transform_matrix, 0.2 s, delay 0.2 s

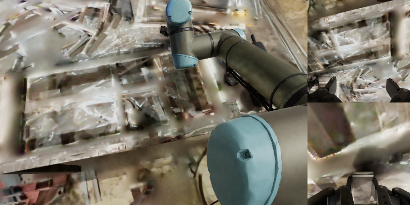R 846 -18 19, 48 -7 -88, 15 99 0, 35. L 375 361 420, 48 1 -88, 2 100 2, 88. Camera 282 57 670, 35 2 -93, 3 -100 -1
right matrix: -0.866 0.147 0.479 0.846 0.130 0.989 -0.069 -0.018 -0.484 0.002 -0.875 0.019; gripper: 0.035
left matrix: -0.877 0.022 0.480 0.375 0.028 1.000 0.006 0.361 -0.480 0.019 -0.877 0.420; gripper: 0.088

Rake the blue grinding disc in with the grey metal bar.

right matrix: -0.859 0.182 0.479 0.795 0.160 0.983 -0.086 -0.040 -0.487 0.003 -0.874 0.023; gripper: 0.000
